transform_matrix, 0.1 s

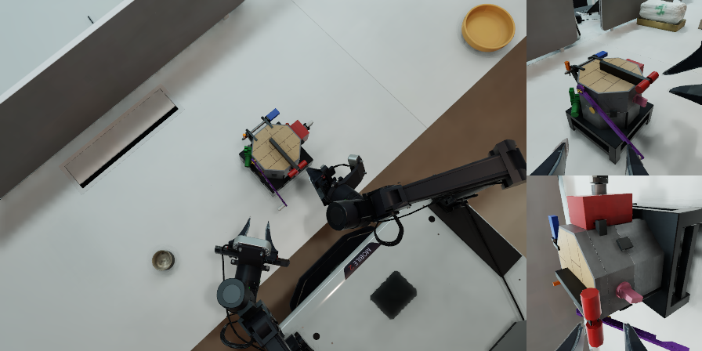R 296 -28 187, 83 0 -55, -55 7 -83, 31. L 294 157 229, 58 -79 -20, -81 -58 -3, 42. Camera 204 200 1200, 17 -13 -98, -69 -73 -2
right matrix: -0.034 -0.552 0.833 0.296 -0.998 0.067 0.004 -0.028 -0.058 -0.831 -0.553 0.187; gripper: 0.031
left matrix: 0.096 -0.812 0.576 0.294 -0.178 -0.584 -0.792 0.157 0.979 -0.027 -0.200 0.229; gripper: 0.042

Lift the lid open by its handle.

right matrix: -0.077 -0.520 0.851 0.301 -0.997 0.036 -0.069 -0.042 0.005 -0.854 -0.521 0.190; gripper: 0.030
left matrix: 0.105 -0.809 0.578 0.295 -0.179 -0.587 -0.789 0.158 0.978 -0.021 -0.206 0.227; gripper: 0.043
